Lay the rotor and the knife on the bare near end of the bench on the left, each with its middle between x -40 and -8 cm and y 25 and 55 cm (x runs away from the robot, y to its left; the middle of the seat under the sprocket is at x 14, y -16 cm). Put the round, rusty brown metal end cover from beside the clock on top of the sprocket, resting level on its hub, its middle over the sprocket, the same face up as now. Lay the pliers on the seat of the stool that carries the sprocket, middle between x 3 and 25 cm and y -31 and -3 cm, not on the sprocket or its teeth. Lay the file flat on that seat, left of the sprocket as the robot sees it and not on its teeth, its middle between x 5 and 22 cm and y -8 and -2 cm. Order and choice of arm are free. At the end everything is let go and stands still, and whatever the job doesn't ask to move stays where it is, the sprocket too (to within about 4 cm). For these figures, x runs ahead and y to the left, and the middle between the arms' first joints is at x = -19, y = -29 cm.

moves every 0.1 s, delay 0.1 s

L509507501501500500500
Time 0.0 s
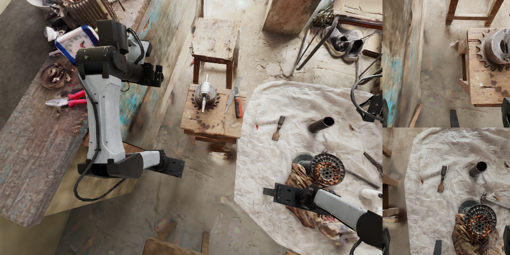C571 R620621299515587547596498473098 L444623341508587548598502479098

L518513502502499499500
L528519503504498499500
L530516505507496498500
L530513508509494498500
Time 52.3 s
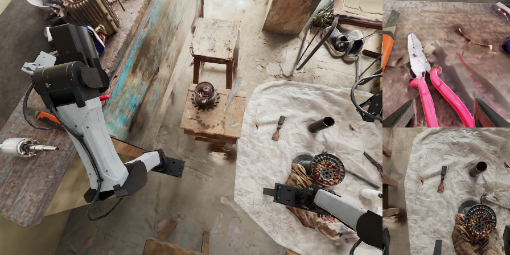C571 R620621299515587547596498473098 L402596311420555526528495596050

L497502497498497502500
L498502497498498502500
L499503498
L499503499
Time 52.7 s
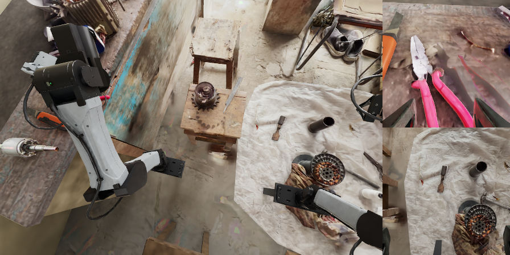C571 R620621299515587547596498473098 L402595310419553524525496597050

L500502499
hold
hold
hold
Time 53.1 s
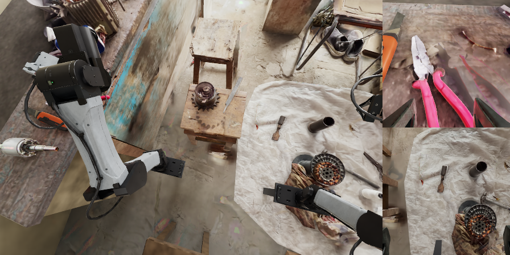C571 R620621299515587547596498473098 L401596310418553523525497597050

L496508499499495498529
L492515500499490497529
L492514500499490497516
L492516501499491497500
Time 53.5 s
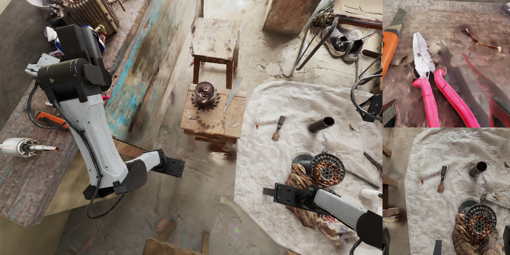C571 R620621299515587547596498473098 L401598310418554519521498598077

L492514500500492497500
L493513498501493496500
L494511500502494496500
L496510503502497496500
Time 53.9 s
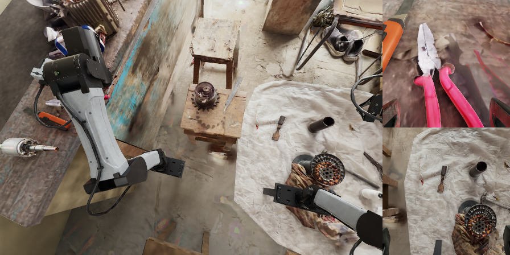C571 R620621299515587547596498473098 L399602309418557511513500599077

L497511505502498496500
L498510505502499496500
L498509505502499496500
L498509505503500496500
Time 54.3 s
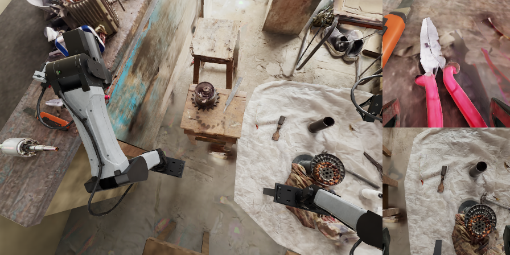C571 R620621299515587547596498473098 L398605309419558508510500600077

L499507505503500497500
L500505505503501497500
L501501504503501498500
L501500503503501498500
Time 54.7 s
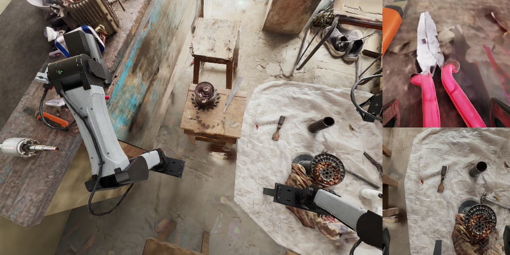C571 R620621299515587547596498473098 L397607310420559507509501600077

L501500502503501498500
L501500502503501498500
hold
hold
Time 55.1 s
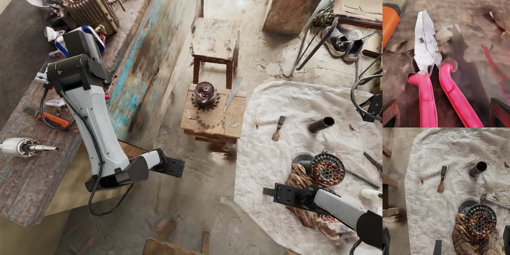C571 R620621299515587547596498473098 L397608310421560508509499600077

hold
hold
hold
hold
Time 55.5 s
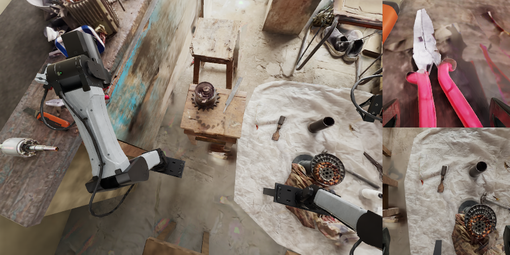C571 R620621299515587547596498473098 L397608310421561509509497600077

hold
L499499500500500500460
L499499500500500500460
L500500500499500500460
L501502498497500500460
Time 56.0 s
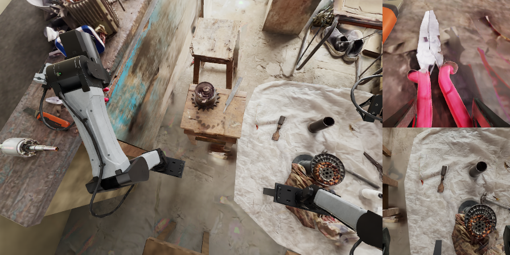C571 R620621299515587547596498473098 L397607311421560510509495599047

L501502498497500500460
L501502498497500500460
L501502497
L500502498
L500502498
L500502498
L500502498
L500501498
L500501498
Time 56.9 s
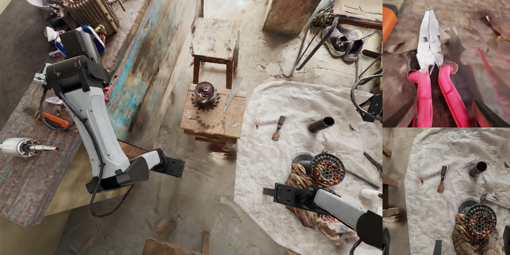C571 R620621299515587547596498473098 L397607311421560510509495599047

L500502498
L500502498
L500501498
L500501499
L500501498
L500502499
L501489498500503501490
L502476497501506503490
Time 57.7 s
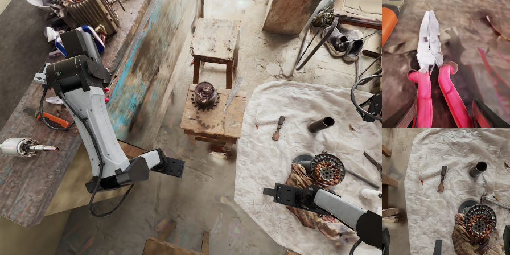C571 R620621299515587547596498473098 L397607311421560509509496600047

L504457497502513505490
L504440500506519507490
L503436505510524507490
L503441508509527506490
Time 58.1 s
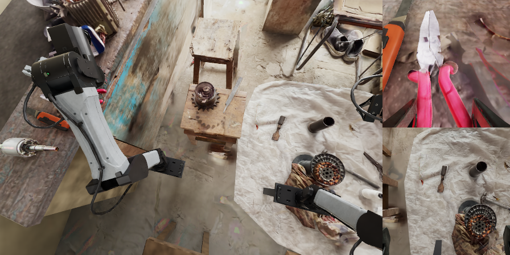C571 R620621299515587547596498473098 L398598308422560515522503598047

L503457512506528503490
L504463519507531502490
L507472523507532500490
L511475527508534500490
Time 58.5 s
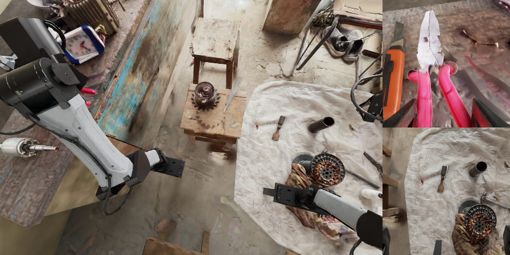C571 R620621299515587547596498473098 L398590306428563530542506590047

L519476531509535501490
L526476532510536503490
L533477531511535503490
L538478529511534503490
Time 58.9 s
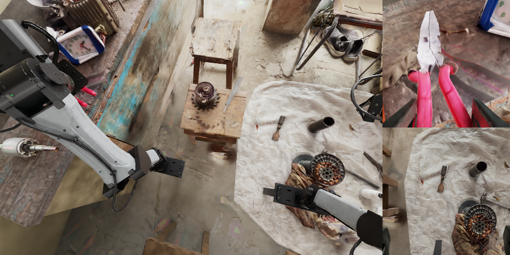C571 R620621299515587547596498473098 L401590312443569545567506574047

L543478527512533503490
L549479526512532502490
L551481523512530501490
L552483520512527500490
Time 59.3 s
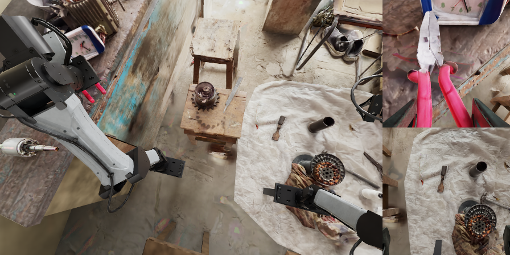C571 R620621299515587547596498473098 L411591320460570560586505551047

L550487517511524500490
L549488516510522499490
L546489515510520498490
L543490514510517497490
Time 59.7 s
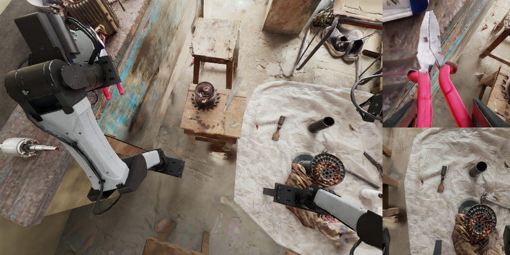C571 R620621299515587547596498473098 L427595325480573565597505524047

L541493513510514496490
L541494512511512496490
L540494513512510495490
L538492515514508494490
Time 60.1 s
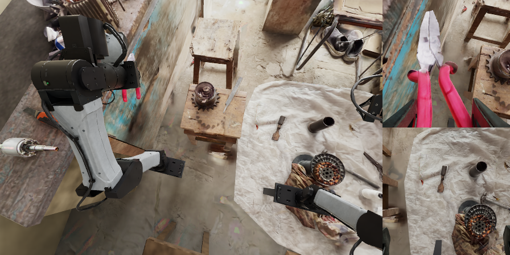C571 R620621299515587547596498473098 L439601326492578561600506505047

L537491518517507493490
L538491521520506491490
L540489524522505489490
L542487526524504488490
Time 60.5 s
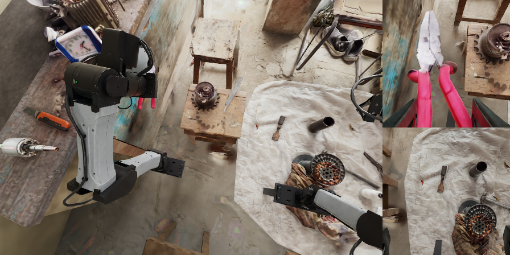C571 R620621299515587547596498473098 L451613324498584554599509489047

L543487528525503486490
L544488528525502485490
L544489526525501484490
L545488526525501483490
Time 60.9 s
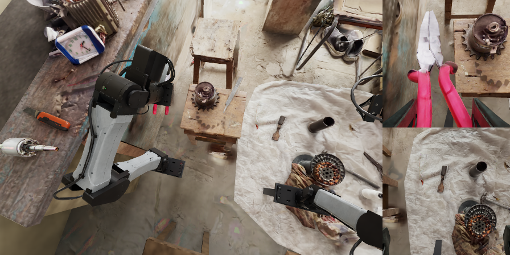C571 R620621299515587547596498473098 L461622323502584554597511479047

L546489525524501481490
L547488525523500480490
L549488524522500479490
L551488523522500479490
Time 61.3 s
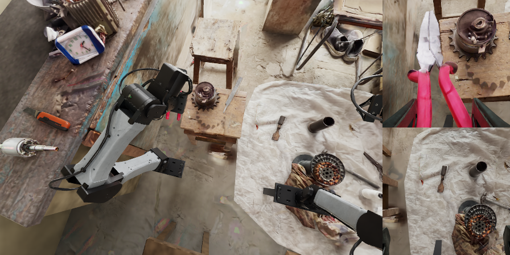C571 R620621299515587547596498473098 L469631323505582557596512473047

L551489522521500478490
L552489522520501477490
L553488521519501477490
L555488521519501476490
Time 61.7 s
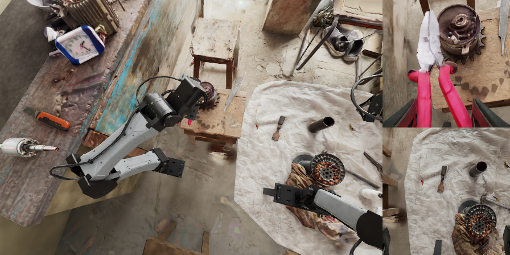C571 R620621299515587547596498473098 L479643323510580559593513467047

L557489520518501476490
L559491520517501476490
L560492520516501476490
L561491519515501476490
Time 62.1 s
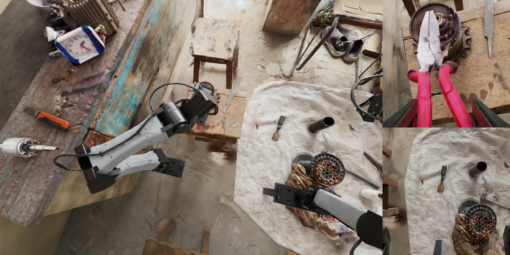C571 R620621299515587547596498473098 L487651322514578561592513462047

L561490519515502475490
L562490518515502475490
L562490517514502475490
L564490516513502475490
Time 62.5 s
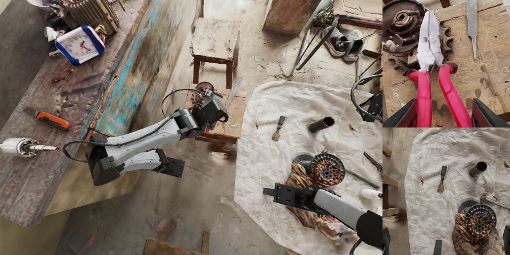C571 R620621299515587547596498473098 L498663322519577561589514456047

L564491516513502474490
L564491516513502473490
L563492515512502473490
L563492515512502473490
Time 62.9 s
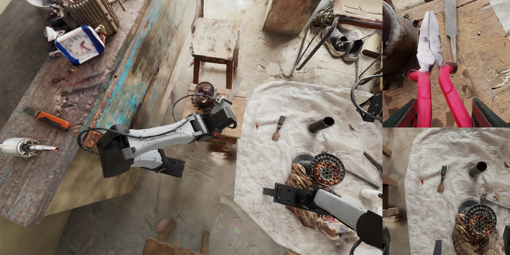C571 R620621299515587547596498473098 L507673321523576561586514452047

L563492514512502473490
L562493514511503473490
L559493514511502474490
L555490514510502474490
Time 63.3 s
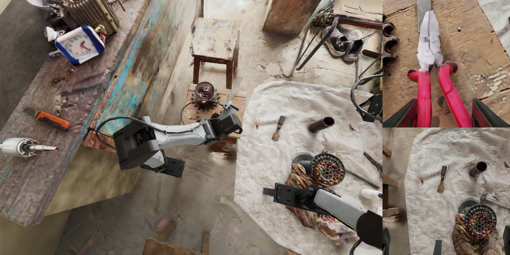C571 R620621299515587547596498473098 L516686321527574561584512448047

L549480514510501474490
L544481511508501475490
L539484509507501477490
L536485508506501479490
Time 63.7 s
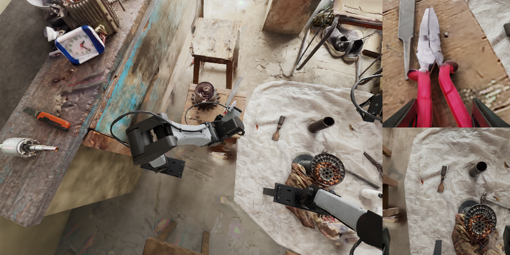C571 R620621299515587547596498473098 L521691323531570564585510448047

L532486506505502481490
L528487504503502483490
L525489503503502484490
L522491502502502486490
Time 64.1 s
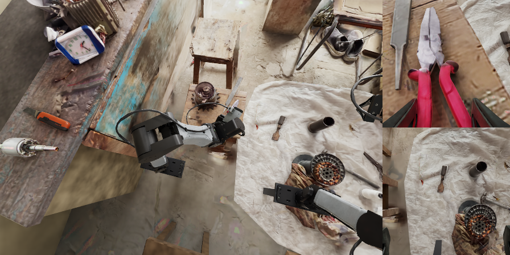C571 R620621299515587547596498473098 L524692324534567566585507448047

L519494501501502488490
L517496500500502490490
L514499499500502492490
L514499499499502492490
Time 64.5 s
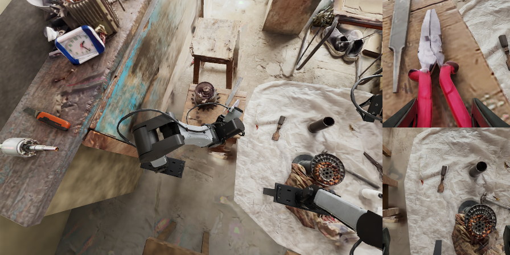C571 R620621299515587547596498473098 L525692324535565567585506448046

L514499499499502492490
L514499498499502492490
L514499498499502492490
L514499499499502492490
L513499498499502493490
L510499498499502494490
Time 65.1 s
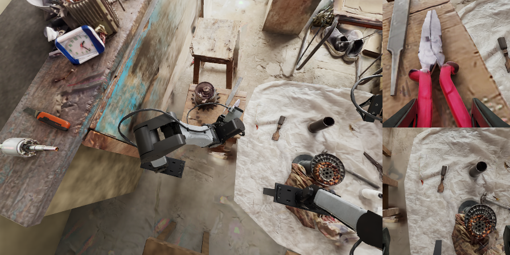C571 R620621299515587547596498473098 L526692325537564567586505449046

L508499498499502495490
L507499497499502496490
L506499497499502497490
L505499498499502497490
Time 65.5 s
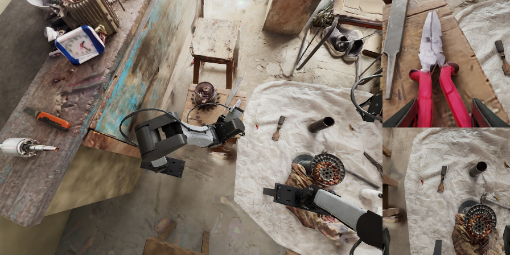C571 R620621299515587547596498473098 L527692325538563568586503448046

L504499498
L504499498
L503498498
L503498499
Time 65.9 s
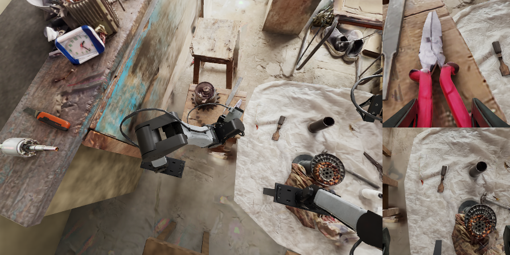C571 R620621299515587547596498473098 L527693325540562567585502448046

L502498499
L502499499
L502499499
hold
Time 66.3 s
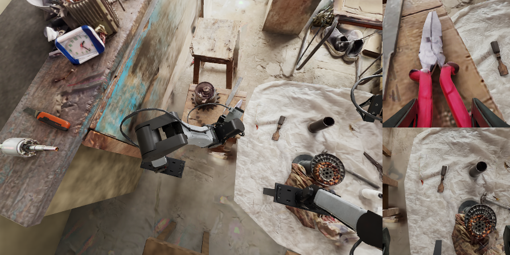C571 R620621299515587547596498473098 L528693324541563567585501447046

hold
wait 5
L500499500500500500521
L500499500500500500521
L500499500500500500519
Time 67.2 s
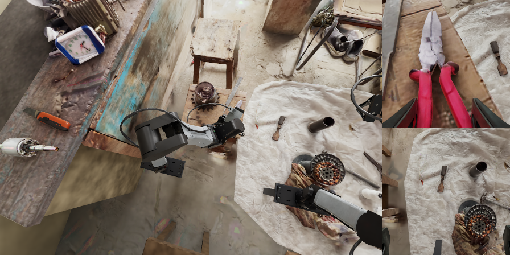C571 R620621299515587547596498473098 L528693324541563566585501447047

L499495505502498500500
L499494507503497499500
L499493507503497499500
L499483509501496500500
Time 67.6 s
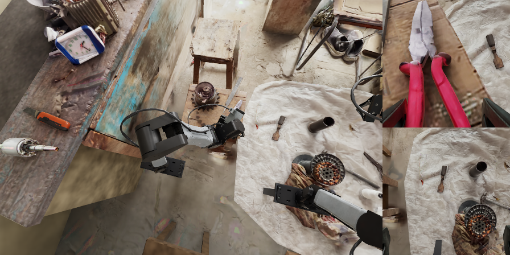C571 R620621299515587547596498473098 L528694322542566563583500444064

L499473510499497501500
L500466518493497505500
L500462526488497507500
L498471530483498510500
